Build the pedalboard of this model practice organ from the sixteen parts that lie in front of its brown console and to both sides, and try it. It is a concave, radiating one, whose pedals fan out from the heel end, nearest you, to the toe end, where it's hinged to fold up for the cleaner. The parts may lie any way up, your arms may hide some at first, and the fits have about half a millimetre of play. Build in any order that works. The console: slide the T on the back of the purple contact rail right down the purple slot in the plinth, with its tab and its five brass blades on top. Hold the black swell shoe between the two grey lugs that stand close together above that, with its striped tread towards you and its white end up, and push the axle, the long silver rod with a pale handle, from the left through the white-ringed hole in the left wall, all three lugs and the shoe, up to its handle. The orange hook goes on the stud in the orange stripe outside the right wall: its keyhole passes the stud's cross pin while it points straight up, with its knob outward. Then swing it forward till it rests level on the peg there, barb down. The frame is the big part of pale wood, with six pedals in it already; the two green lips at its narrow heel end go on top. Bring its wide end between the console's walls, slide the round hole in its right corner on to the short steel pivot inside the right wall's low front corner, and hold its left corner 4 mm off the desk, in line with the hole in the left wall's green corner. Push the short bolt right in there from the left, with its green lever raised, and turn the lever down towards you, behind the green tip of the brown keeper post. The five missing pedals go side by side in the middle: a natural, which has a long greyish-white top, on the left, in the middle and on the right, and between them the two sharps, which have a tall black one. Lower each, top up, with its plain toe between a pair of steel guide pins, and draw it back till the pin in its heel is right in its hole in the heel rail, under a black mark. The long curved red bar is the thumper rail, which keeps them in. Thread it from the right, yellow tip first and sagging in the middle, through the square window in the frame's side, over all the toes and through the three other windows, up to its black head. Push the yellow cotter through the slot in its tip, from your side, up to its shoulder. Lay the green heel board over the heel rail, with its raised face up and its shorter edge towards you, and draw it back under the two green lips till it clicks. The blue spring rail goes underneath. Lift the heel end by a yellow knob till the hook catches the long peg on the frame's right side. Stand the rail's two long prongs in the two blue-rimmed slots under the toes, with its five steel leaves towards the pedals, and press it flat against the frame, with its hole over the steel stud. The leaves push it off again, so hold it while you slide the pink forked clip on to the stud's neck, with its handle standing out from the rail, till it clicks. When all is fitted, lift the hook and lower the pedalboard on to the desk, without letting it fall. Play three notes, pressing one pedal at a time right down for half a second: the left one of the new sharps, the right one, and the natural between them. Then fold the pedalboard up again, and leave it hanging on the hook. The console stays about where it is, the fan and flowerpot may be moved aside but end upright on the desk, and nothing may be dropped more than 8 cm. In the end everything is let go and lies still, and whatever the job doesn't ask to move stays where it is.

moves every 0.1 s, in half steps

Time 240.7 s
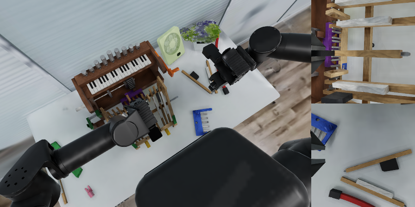C572 R563674326500600500586500552015e630584302 L474682309472587541417500444009e424615233

L500514500
L498510499
L498504499
hold
